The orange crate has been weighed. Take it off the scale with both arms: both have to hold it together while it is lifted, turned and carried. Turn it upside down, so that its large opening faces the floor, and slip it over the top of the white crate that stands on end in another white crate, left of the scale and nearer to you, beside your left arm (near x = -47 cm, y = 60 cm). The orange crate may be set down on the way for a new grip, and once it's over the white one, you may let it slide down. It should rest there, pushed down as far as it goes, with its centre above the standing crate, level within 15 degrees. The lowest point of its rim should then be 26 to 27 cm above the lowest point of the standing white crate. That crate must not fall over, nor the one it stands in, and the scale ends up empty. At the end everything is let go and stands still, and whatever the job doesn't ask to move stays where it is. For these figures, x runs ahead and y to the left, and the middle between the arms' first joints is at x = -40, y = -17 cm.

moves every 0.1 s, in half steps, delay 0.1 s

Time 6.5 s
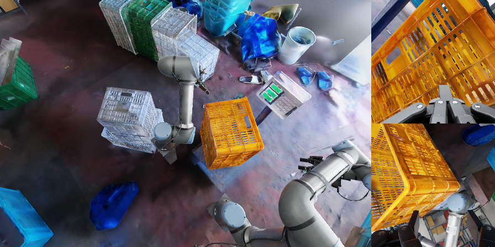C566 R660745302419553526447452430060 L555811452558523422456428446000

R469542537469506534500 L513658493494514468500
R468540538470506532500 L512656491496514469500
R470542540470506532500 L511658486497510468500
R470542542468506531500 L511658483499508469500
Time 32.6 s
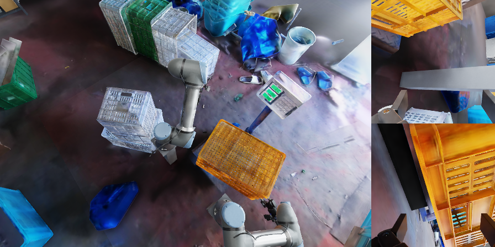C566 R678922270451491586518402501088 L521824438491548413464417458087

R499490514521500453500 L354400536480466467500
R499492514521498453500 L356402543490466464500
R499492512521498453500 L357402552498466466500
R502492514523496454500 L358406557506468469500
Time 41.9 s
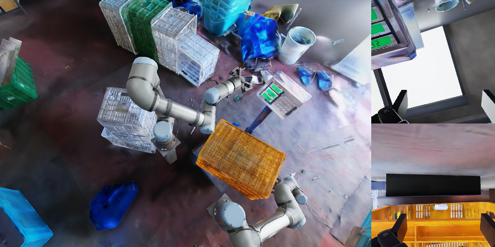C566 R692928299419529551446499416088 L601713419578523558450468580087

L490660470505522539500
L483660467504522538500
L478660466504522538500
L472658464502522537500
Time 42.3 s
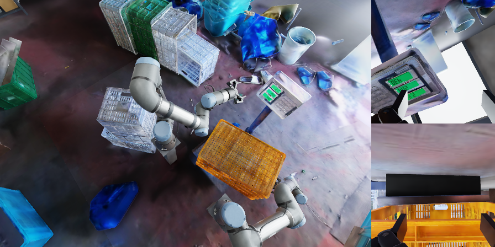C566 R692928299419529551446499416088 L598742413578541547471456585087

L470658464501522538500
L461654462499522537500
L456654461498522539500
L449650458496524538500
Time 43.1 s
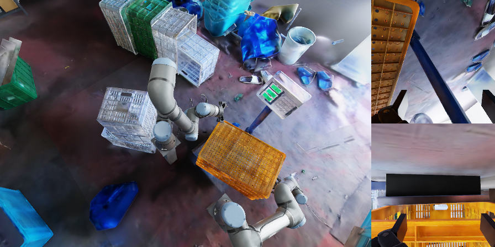C566 R692928299419529551446499416088 L581796399561575525517457589087

L423636453491522538500
L415630450491520538500
L411630449490520540500
L409626448488522539500
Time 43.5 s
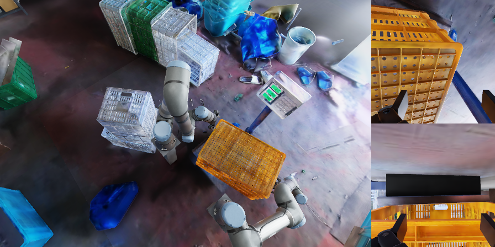C566 R692928299419529551446499416088 L566820390543589513538469587087

L406624448486520537500
R494506505498500496500 L416622455488516531500
R487512510496500492500 L424624461490514530500
R475518516495500491500 L460620477494508518500
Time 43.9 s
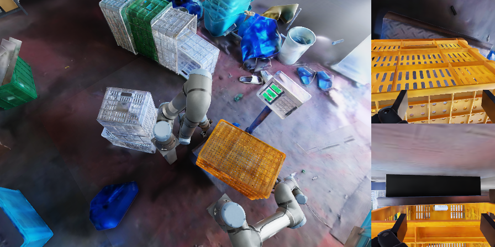C566 R691929300420531551446500416088 L551842382524597502552485584087

R469518521495500491500 L488612486498504509500
R463516522495500494500 L510594493
R465510523496500495500 L510582493
R473506519 L512556491
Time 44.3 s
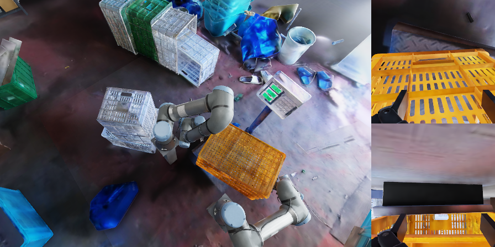C566 R685932303421536550446500416088 L550860380521598501554488583087

R477502517 L513542490
R487500510 L510518493
R494500505 L505510496
hold
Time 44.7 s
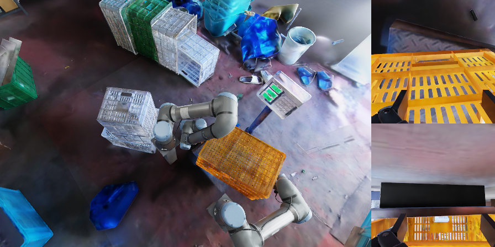C566 R682932305421537550446500416088 L551865378521598501554488583087

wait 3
R500500500 L505500496
R500498500 L510500493
R497498500 L516500489
R497496500 L516500489
R500494500 L513500493
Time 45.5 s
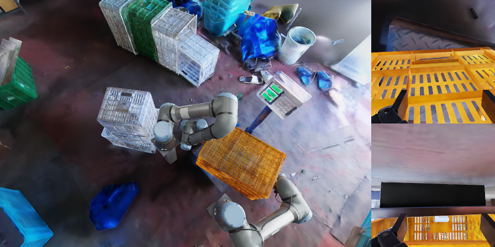C566 R682932305421537550446500416088 L554866377520598501554488583087

R502492501 L509500495
R502492501 L507498498
R500490500 L504498498
R502486501 L503490500
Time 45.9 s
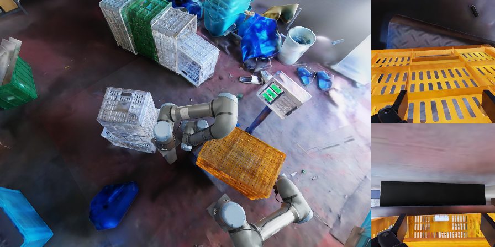C566 R682931305421537550446500416088 L555866376520598501554488583087

R500480500 L500484500
R500470503 L500470500
R499462504 L502464501
R498456506 L500454503
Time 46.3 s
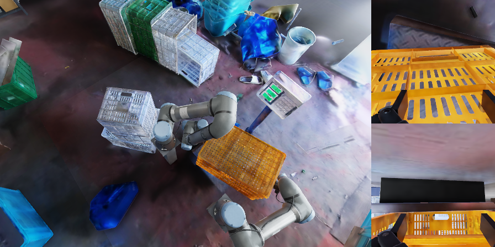C566 R682926305421537550446500416088 L554862376520598501554488583087

R494452508 L498452506
R494452511 L497452508
R493456512 L497456508
R494466511 L498466506
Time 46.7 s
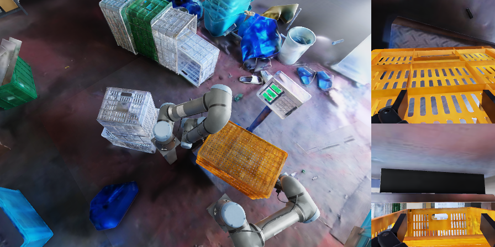C566 R681919306421537550447500416088 L553854378520598501554488583087

R494472508 L498472503
R498484506 L500486503
R498492506 L502492501
R499496504
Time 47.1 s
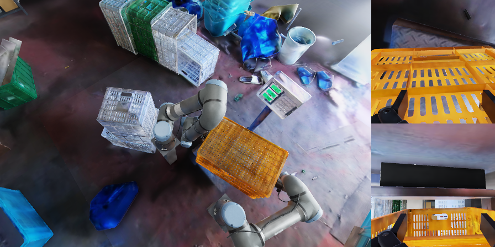C566 R680916307421537550447500416088 L552851379520598501554488583087

R500498503 L504498498
L504498498
L504498498
L504498498
L504498498
L504498498
L504498498
L504498498
L504498498
L504498498
R494496505 L500496503
R490494507 L497494508
R483490512 L491490515
R482488517500502500500 L489488517498502499500
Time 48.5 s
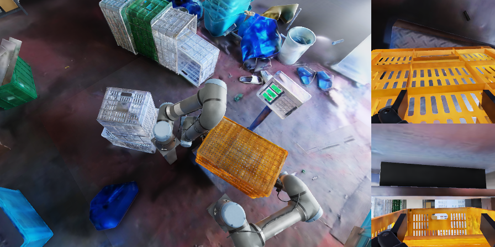C566 R679915308421537550446500416088 L551850380520598501554488583087

R477486520 L485486523
R474486520500504500500 L485486526498504499500
R469484524 L480484533
R466482527500504500500 L478484536500504497500
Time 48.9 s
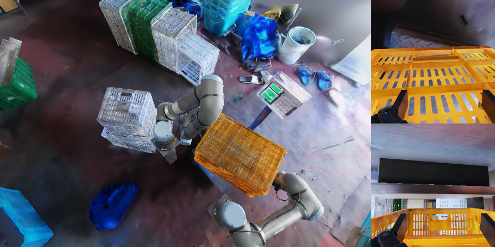C566 R674913311422537551445500416088 L548848385520598500556488582087

R463480532 L472482539500504497500
R459480534500504500500 L471482544
R455478539500504500500 L469478547498504499500
R451478541499506502500 L465480552500504500500
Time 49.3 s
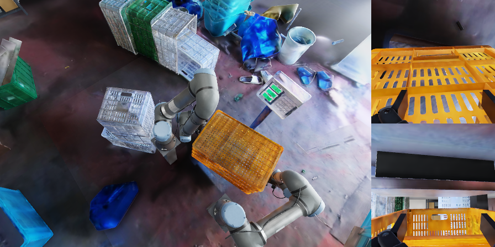C566 R667910316424538552443500418088 L542846393520598500557488581087

R447476545 L462476556498506499500
R445474549500504500500 L459476560
R443472552500504500500 L458474564500506497500
R443472555 L457474565
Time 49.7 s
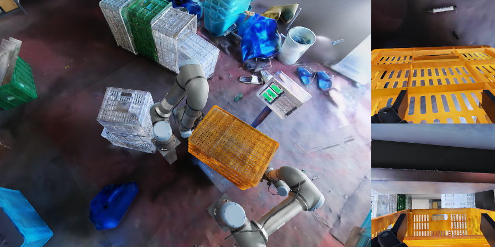C566 R657906324425538554441500419088 L534842404520598499559488580087

R442474556502504501500 L456474567501506498500
R442474559502504501500 L456474567
R443472557 L458476568
R442472559500504500500 L458476568498504499500
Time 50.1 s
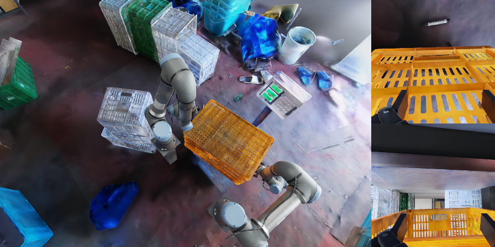C566 R647903334426538556439499420088 L525838416520598499561488578087

R442472559 L458474568
R442472559502504501500 L456472567
R442474559 L457474565500504497500
R439472559500504503500 L458474568
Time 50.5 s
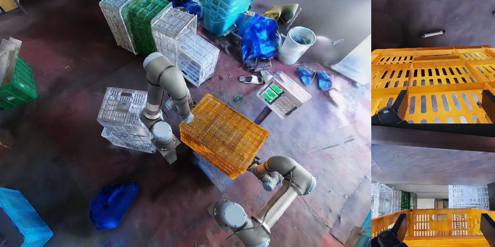C566 R637898344427538558438500422088 L517833429520598498562488577087

R442474559 L459474567
R441472558 L457472565498502499500
R442472559499502502500 L456472567
R444472560 L458472568498504499500
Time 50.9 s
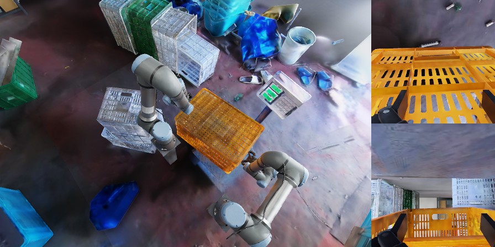C566 R628893355428538559437500423088 L509829441520598498564488576087

R442472562 L458472568
R445472561502502501500 L459470567
R445470561 L457470565501502498500
R447470563 L458470564
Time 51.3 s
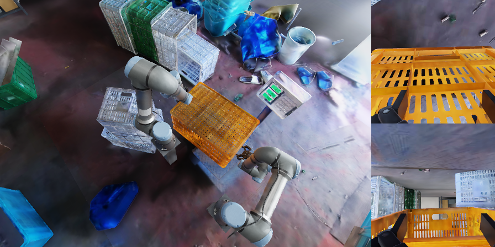C566 R618888366429537560435500424088 L501824453520598498565488575087

R447470563 L459470567501504498500
R447468563500502500500 L460470565
R450468562 L460470565
R451464563 L460468565
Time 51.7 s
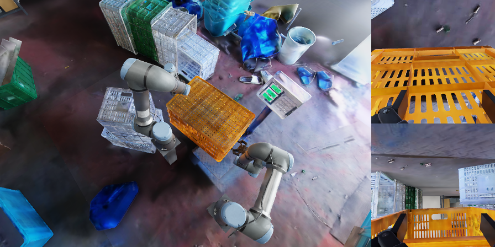C566 R609884376430538561434499425088 L493818466521598498566488574087

R453462567 L459466567
R452460566 L459466567498502499500
R453458567 L459466567
R454458566503502500500 L460466565
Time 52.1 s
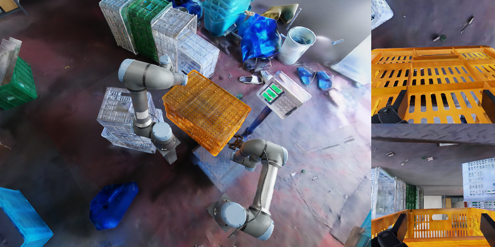C566 R601878388430538560434499425088 L486812478521598497566488574087

R456456567 L460464565
R456456567 L461462564
R456452567 L461460564500502500500
R457452565 L460460562
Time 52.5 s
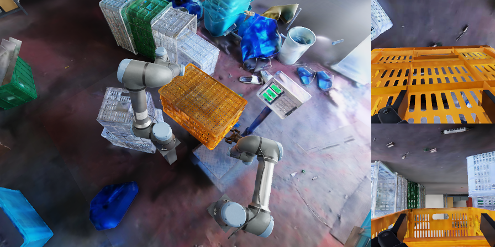C566 R593871399431538561434499425088 L478805490521598497566488574087

R457450565 L460460562
R459450567 L460458562
R461450564 L464458560
R461450561 L465458556
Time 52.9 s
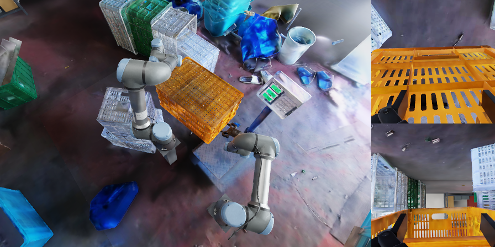C566 R586863410431537561434499425088 L471798501521598497567488573087

R465450556 L468460551
R467452553 L469460547
R471454548 L474464540
R473458545 L474466538
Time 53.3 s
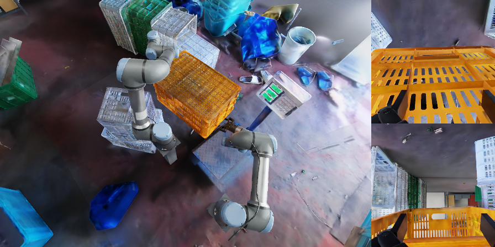C566 R580856419431538561434499425088 L465790510521598497567488573087

R475460539 L477470533
R476462537 L478472529
R480464533 L482476524
R482466529 L483478522
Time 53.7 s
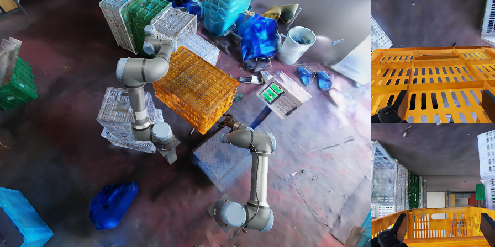C566 R576851425431538561434499425088 L461785516521598498567488573087

R485470523 L487482517
R486474522 L488482516
R488478519 L491488511
R491480515 L493490510
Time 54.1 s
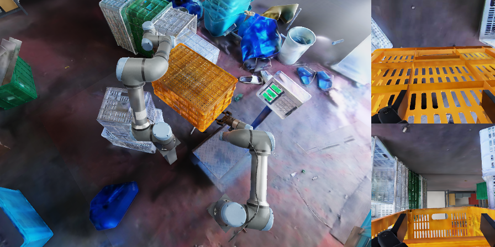C566 R574847429431538561434499425088 L459782519521598497567488573087

R494484511 L498496503
R497488508
R498490503
R498490503
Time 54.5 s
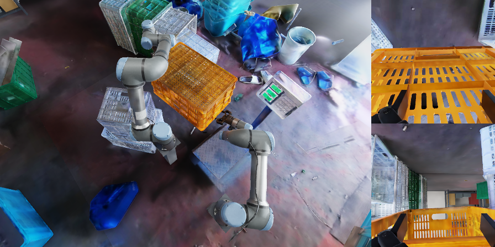C566 R574846430431538561434499425088 L458781520521598498567488573087

R498490503
R498490503
R498492503
R498490503
R498490503
R498492503
R498492503
R498492503
R498492503
R494486508 L499498502
R493482512 L496494505
R489476517 L491488511
R488474519 L489484511
R485470523 L486480515
R483468525 L485478516
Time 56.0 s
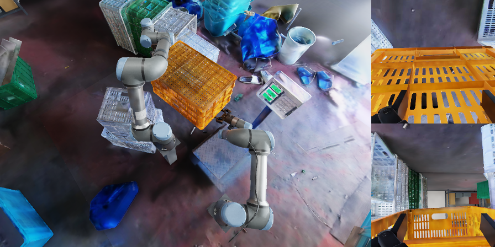C566 R572844432431538561434499425088 L456778522521598497567488573087

R481464528 L483474519498498499500
R481460528500498500500 L483472519
R478456531 L479466521
R477452533 L477464523
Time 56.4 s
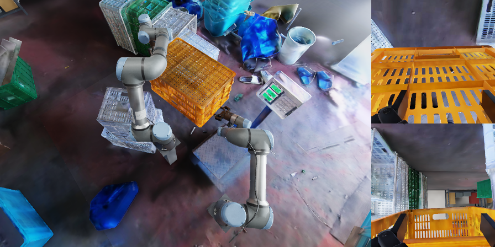C566 R569838437430538561434499425088 L453773526521598497566488574087

R472446536503498500500 L473458525500498500500
R474444538 L470456525
R470438540503496500500 L467450523500496500500
R468434538 L463448522
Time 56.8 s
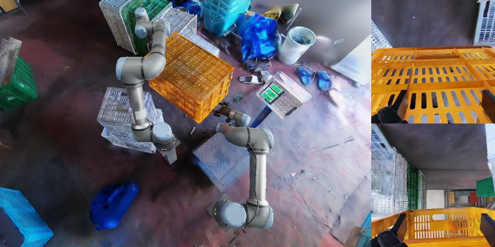C566 R565830443430538560435499424088 L447765531520598498565488575087

R465428539502494501500 L458442518498496499500
R464426538 L454440517498496499500
R462422536502494501500 L450434512498494499500
R459422534503494500500 L447432507501494498500
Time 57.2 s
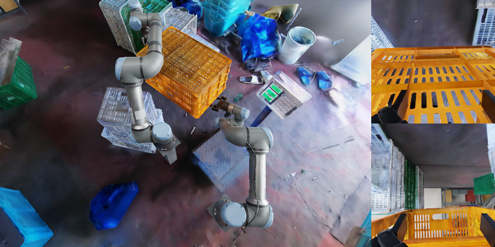C566 R559819449428538558437499422088 L439753534521598498563488577087

R457420530503492500500 L441434498500492500500
R455422526503492500500 L439436491500492500500
R453426519502492501500 L437440484500492500500
R452432516502492501500 L436444478501492498500
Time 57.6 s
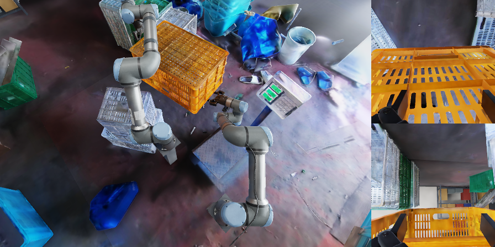C566 R552807454426538555440499420088 L428741533521598499559488580087

R449438511502490501500 L432450470498492499500
R448440508503490500500 L431452465498490499500
R446446504503488500500 L429460461498490499500
R448450503503490500500 L429466458500490500500
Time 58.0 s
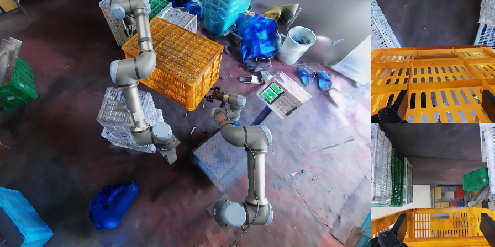C566 R544799455423538551445499417088 L415734528521598500554489583087

R446456499502488501500 L430464454501490498500
R446460499502490501500 L431466449501490498500
R445466496502488501500 L430472446501490498500
R445470496503490500500 L430476446500490500500
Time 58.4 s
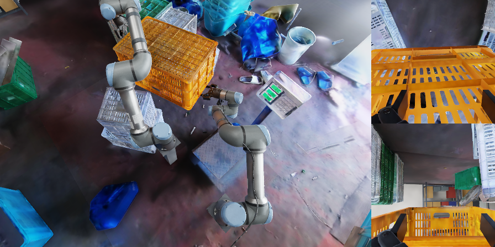C566 R535794455419538546450498413088 L402728520521598502548488587087

R442474493503488500500 L430482444500490500500
R442476493503490500500 L428484442500490500500
R440480492502490501500 L428486442500492500500
R440482492502490501500 L430488444500492500500
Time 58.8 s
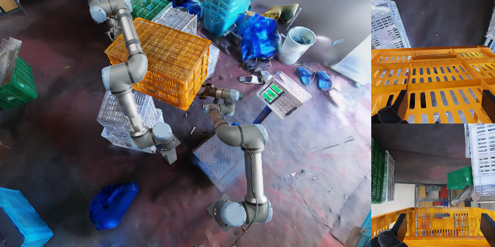C566 R525791454417538541456499410088 L389726510521598503543488590087

R440484492502488501500 L429492441500492500500
R439488491502488501500 L432494440501490498500
R437496487500488500500 L431498439501490498500
R436498488500490500500 L433498443501490498500
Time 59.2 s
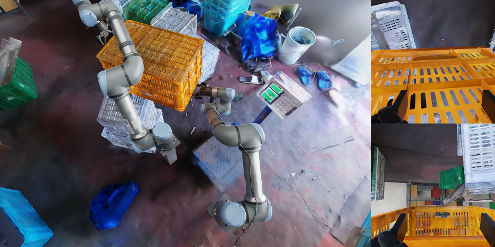C566 R516790452414538535461499408088 L376726500520598505537488592087

R437500487501490498500 L432500440500492500500
R436500488502490501500 L432502440500492500500
R435502486502490501500 L434504439500492500500
R435504486502490501500 L432504440500492500500
